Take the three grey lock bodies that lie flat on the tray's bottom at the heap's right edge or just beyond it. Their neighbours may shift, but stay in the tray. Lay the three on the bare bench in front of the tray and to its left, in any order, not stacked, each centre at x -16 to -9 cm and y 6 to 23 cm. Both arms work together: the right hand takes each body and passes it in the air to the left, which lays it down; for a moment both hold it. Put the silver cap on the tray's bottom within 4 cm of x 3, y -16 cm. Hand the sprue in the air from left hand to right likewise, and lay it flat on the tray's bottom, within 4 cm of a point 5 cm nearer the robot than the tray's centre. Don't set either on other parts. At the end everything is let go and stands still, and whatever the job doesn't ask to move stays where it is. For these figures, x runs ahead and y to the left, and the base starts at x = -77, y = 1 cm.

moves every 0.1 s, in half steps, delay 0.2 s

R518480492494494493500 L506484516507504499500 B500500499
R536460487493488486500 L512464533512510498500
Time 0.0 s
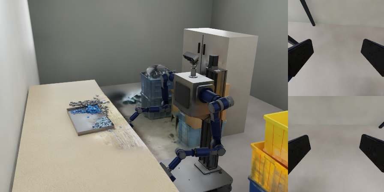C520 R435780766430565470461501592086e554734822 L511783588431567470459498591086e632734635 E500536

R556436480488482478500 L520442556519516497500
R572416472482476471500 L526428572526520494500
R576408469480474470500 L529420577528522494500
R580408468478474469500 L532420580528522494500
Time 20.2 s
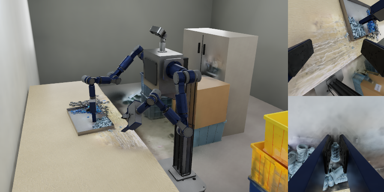C520 R409707692501600501483500599013e443643752 L469678618446570548494441580063e561673586 E500554

R519420491488498497490 L480506604522504483481
R556452476463492491490 L479506613525504482493
R589484463438486483490 L478506614526504480500
R605502466435484479490 L477508616526504480500
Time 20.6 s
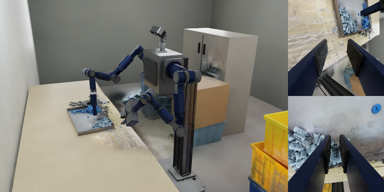C520 R413691687504599484480517597013e445647755 L465680639456567560488429570033e553675593 E500554

R606500464435486479490 L477506618525504482500
R606498464435486479490 L477512612521504485500
R602498464437486480490 L476520605518502488500
R578500474454490485490 L480524574509500493500
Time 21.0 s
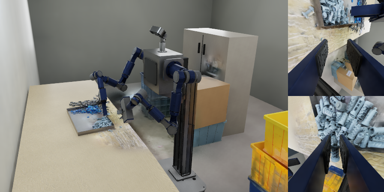C520 R437691680523577441476564573013e459667768 L460682664467560573480420557032e545677605 E500554

R552500485470494490490 L486526544
R525498491484498496490 L492514520
R507500499e515504495 L498502504
hold
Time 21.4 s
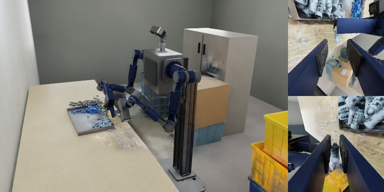C520 R449691676532558425479582554013e473676774 L457687676469558575477419553032e542678613 E500554

hold
hold
hold
L493510512
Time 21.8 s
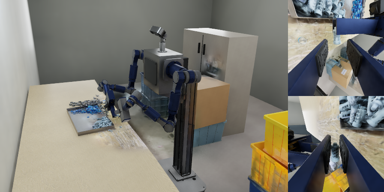C520 R449691676532557425479582554013e475676774 L457687676469558575477419553032e542678614 E500554

L488520523
L489520526
L490518524
L495510513500500500468
L498502504500500500468
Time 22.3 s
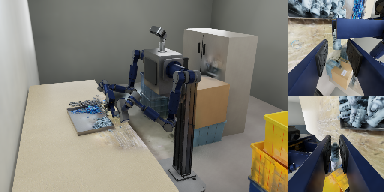C520 R449691676532557425479582554013e475676774 L454691681469558575477419553032e542678616 E500554

L500498500500500500485
L500498500500500500485
L500500500500500500485
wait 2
R498500499500500500519
R498500499500500500519
R486486518500500500508 L512486481
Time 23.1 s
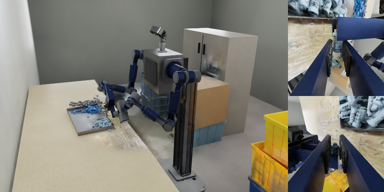C520 R449691676532557425479582553027e474676775 L454691681469558575477419553015e542678616 E500554

R473470539 L523472460
R445480544525504508518 L528490453474500489490
R424496547550508516518 L529508451448502479490
R413502544561508521500 L525512450436502476490
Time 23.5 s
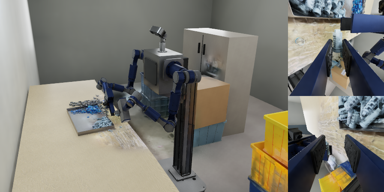C520 R440688684528568432477573564047e465670773 L460690673474570567472428564015e536675613 E500554

R409510542566510523500 L528516449435500475490
R407508542566510523500 L525514450434502477490
R409506542566510523500 L524516452435502475490
R421522534557508519500 L520532461447502480490
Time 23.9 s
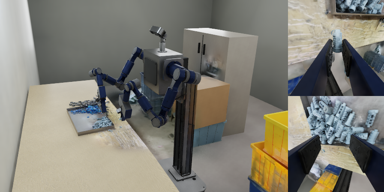C520 R423690693513594467474535590049e449658766 L466693664489595530463468587015e522667613 E500554

R435538527548506515500 L517548468460502486490e490496541
R468548515525504508500 L511554483480500492490e516516535
R495550502 L503552499
R499530502 L502530501
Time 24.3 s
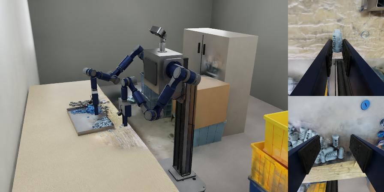C520 R410698698501600499477501597049e441645758 L469703657500600501462499592015e515663619 E500554

R499508502 L503508499
hold
hold
hold
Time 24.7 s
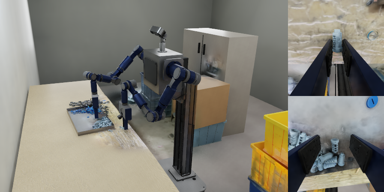C520 R411702699502600500477500597049e442646758 L469706657500600501461499592015e517665619 E500554

R502510501502498501478 L500508500
R504520500502498501478 L500516500
R503520499500500500493 L500514500
R502516501 L500512500e515512526
R500514500 L500506500500500500514e517514533
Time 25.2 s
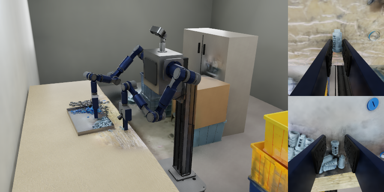C520 R410704698501600500477500597029e442647758 L469708657500600501462499592015e519666620 E500554

R500514500 L503500503500498500514
R500514500 L501500503500500500505
R500514500
R500508500500500500471 Le506504516
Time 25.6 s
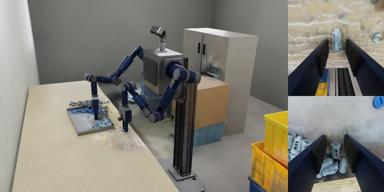C520 R410707698501600500477500597029e443648758 L469709657500600501461499592029e520667623 E500554

R500502500500500500471 Le506504516
R502500501500500500486
R500498500500500500486
R500500500500500500486
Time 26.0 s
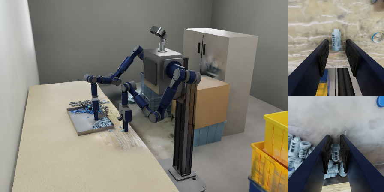C520 R410708698501600500477500597015e443648758 L469709657500600501462499592029e521667625 E500554

R500474500 L500476500
R498444499 L500454500
R507428494494500500490 L493440506507500503500
R517420485488498497490 L491432511515500506500e490488528
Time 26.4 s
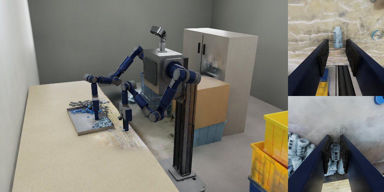C520 R411704699501600501476499597015e443648758 L470705657500600500462500592029e520667626 E500554

R552452468464494487490 L486446518535500515500e518512514
R583484450441490480490 L481460525554498522500
R597498449436490478490 L481466525557498524500
R599498448433490479490 L478466526557500524500
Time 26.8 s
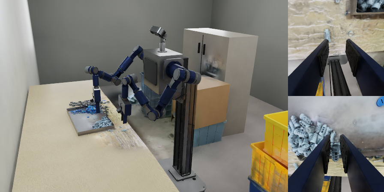C520 R422692691510596474473528592015e447653762 L466692661489596526463472588029e522668628 E500554

R599500450436490478490 L478468526557500524500
R595500453438490477490 L478468526557498524500
R574498463453492483490e592548519 L480482533549498518500
R551500476470496488490e569528507 L477496540540498514500
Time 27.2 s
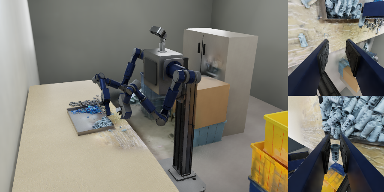C520 R444692679530566431476575562015e465671772 L460684668472569567474427564029e535674628 E500554

R525498487485500494490 L481512540521500507500
R507500499 L488524534
L494514519
L498504504
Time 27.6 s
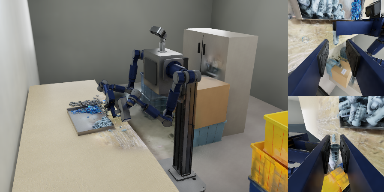C520 R449691677533558425478582554015e474676774 L457686675469558575477418553029e540677631 E500554

hold
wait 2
L497516512
L496530524
L496528526
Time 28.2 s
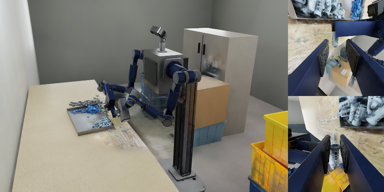C520 R449691677533558425478582554015e475676774 L456688676469558575477418553029e541677633 E500554

L492522525
L495510513500500500471
L499502502500500500471
L500500500500500500486
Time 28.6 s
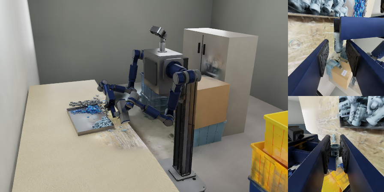C520 R449691676533558425478582554015e475676774 L455692682469558576477418553015e543677635 E500554

L500500500500500500486
L498500499500500500486
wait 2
R498500499500500500517
R498500499500500500517
R486484518500500500507 L511486479
R473470539 L523472460
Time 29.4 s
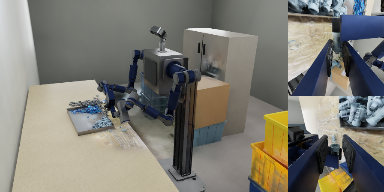C520 R449691676532558425478582554031e473675775 L455692681469557576478418553015e542677634 E500554

R453482550525506508518 L530488443473500491490
R439496557550510516518 L535504430446500480490
R432504559561512521505 L534510423436500476490
R431510558567514521500 L533514421435500475490
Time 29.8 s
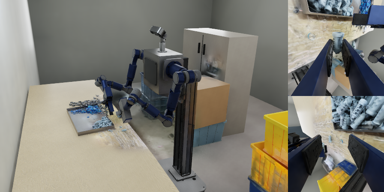C520 R438688688524576440477564573049e461669773 L463691668476578558469437572015e535675629 E500554

R431508558567514521500 L533514421435500475490
R431508558567514521500 L532514422433500474490
R441524547557512519500 L527532435446500480490
R452538538548510515500 L520550447459500485490
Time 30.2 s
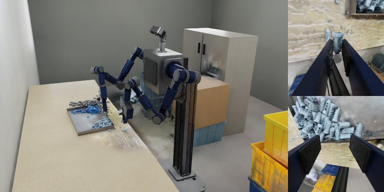C520 R423691701505599484480517596049e448657766 L470695651494599514462485591015e525670625 E500554

R476548522526506506500 L511556472480500492490
R494552504 L502552494
R500530500 L500530500
R502506501 L501508498
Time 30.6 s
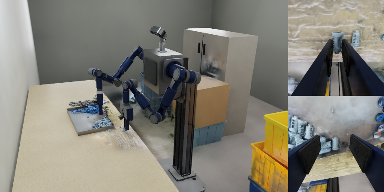C520 R419701705501600500483500599049e444652763 L472705646499600500461499592015e523669622 E500554

R500500500 L500500500
Le501500509
hold
hold
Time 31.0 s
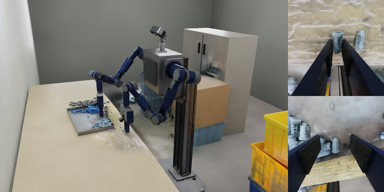C520 R420702705502600500483500599049e445653763 L472706646499600500461500592015e525670622 E500554

hold
hold
R501500509507492503475 L500506500
R504500517516486504475 L502512501
R506500518517486505492 L502514501
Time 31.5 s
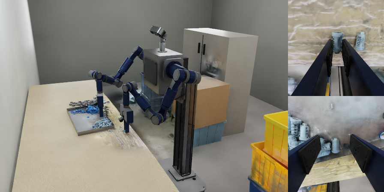C520 R419701706500600502481498598033e445653763 L472706646499600500461500592015e525670622 E500554

R506502518517486505500 L500514500
R502510510510492502500 L500508500
R499518502 Le505502515
R500512500 Le503502514
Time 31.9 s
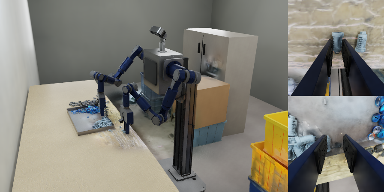C520 R420703709496599513472486595025e444651761 L472709646499600500461500592015e526671623 E500554

hold
hold
hold
R495500502
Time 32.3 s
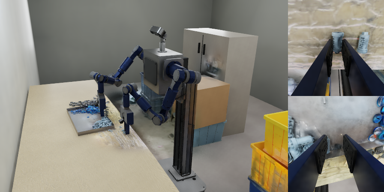C520 R420703709496599513472486595025e444651761 L472709646499600500461500592014e527671623 E500554

R492502503
R492506503
R492508503
R492508503
R492506503
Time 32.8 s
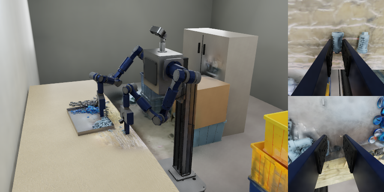C520 R418705709496599513472486595025e444651762 L472709646499600500461500592014e527671623 E500554

R493504501
R491502501
R495500502
R494500504
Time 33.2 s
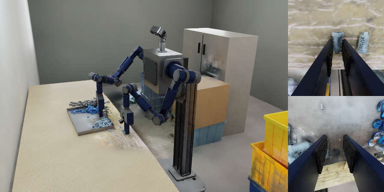C520 R417705709497599513471487595025e443651762 L472709646499600500461500592014e527671623 E500554

R492500503
R492500503
R490500502
R493500501
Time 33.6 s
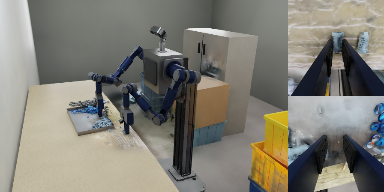C520 R415705710496599513472487595025e443650762 L472709646499600500461500592014e527671623 E500554

hold
hold
hold
hold
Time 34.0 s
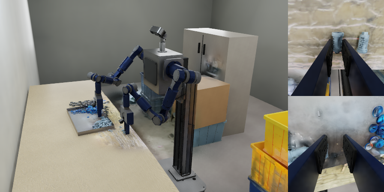C520 R415705710496599513472487595025e443651763 L472709646499600500461500592014e527671623 E500554

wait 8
R503496493493506497500
R504490484484512496500
R506494481483514495500
R509500478483514495500
R505502487490506498500
hold
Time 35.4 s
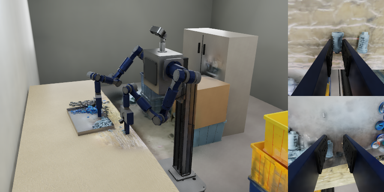C520 R416705707501600502481498598025e444652764 L472709646499600500461500592014e527671623 E500554

hold
hold
R504506495500504500500 L500500500500500500515
R508514490500506500500 L500500500500500500515
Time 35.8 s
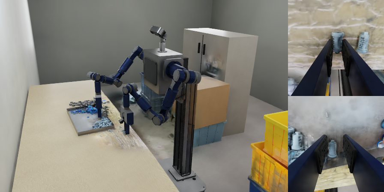C520 R416705706501600501482499598025e445654765 L472709646499600500461500592019e527671623 E500554

R505518493 L500500500500500500506
R501518498
R500510500500500500474
R502502501500500500474
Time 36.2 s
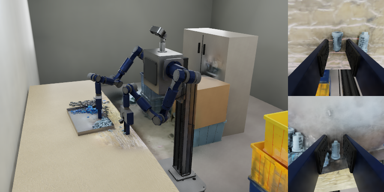C520 R416708705500600500484500599025e446655764 L472709646499600500461500592029e527671623 E500554

R500500500500500500487
R500500500500500500487
R500500500500500500487
R498472499 L500476500
R498444499 L500454500
R504428491493500497490 L492440510507500503500e478484528
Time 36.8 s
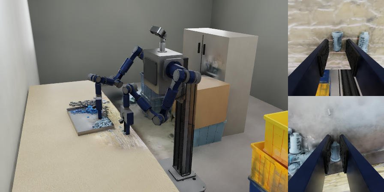C520 R417706706501600501484499599013e445654764 L473706646500600500461500592029e525670625 E500554

R514420482486498496490 L488432519515500506500e477482529
R544450457463490491490 L481444535537500515500
R571484434440486484490 L472460547554500522500
R583498431435486479490 L470466550558500522500
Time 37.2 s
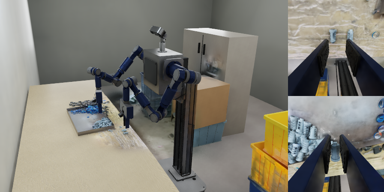C520 R423692697507597478480523595013e448657766 L469693652491597521462477590029e525669629 E500554

R584498429435484479490 L471464553560500523500
R583498431434486481490 L471464553559500525500
R581498434437488480490 L471466553559500525500
R561498452454490485490 L473480556549498518500
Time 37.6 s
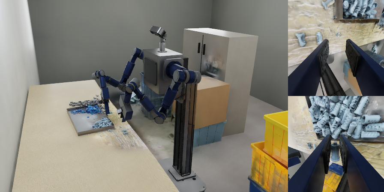C520 R441691682525573437476568569013e463670772 L462686663475576560471435570029e532673633 E500554

R542498466468494489490e556522500 L472494558538498513500
R520500482485496494490e531510493 L478510547520500508500
R506500496 L487522536
L494514519
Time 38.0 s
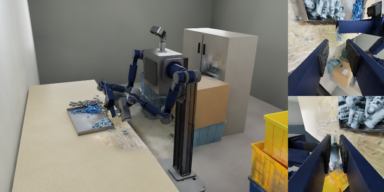C520 R450691676533558425478582553013e474676775 L457686674468558575477418553029e539675637 E500554

L498504504
hold
hold
L498508514
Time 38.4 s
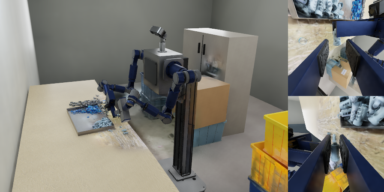C520 R449691676533558425478582553013e474676774 L457687675469558575477418553029e540675639 E500554

L494518530
L494520530
L492518525
L495510513501500498471
L498502504500500500471
